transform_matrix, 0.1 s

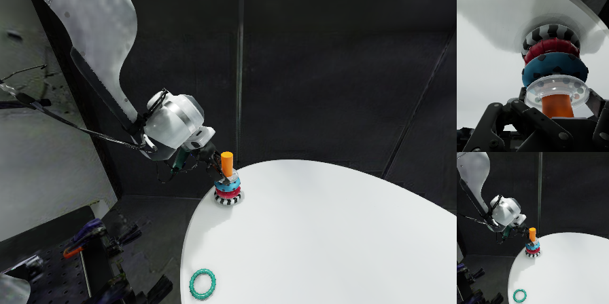R 597 -46 100, 44 -37 -82, 65 76 0, 84. Camera 254 -417 473, 60 64 -48, 72 -69 -1
matrix: -0.626 0.645 0.438 0.597 0.532 0.764 -0.366 -0.046 -0.571 0.004 -0.821 0.100; gripper: 0.084

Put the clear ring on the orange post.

matrix: -0.626 0.646 0.438 0.589 0.527 0.764 -0.373 -0.041 -0.575 -0.002 -0.818 0.106; gripper: 0.088
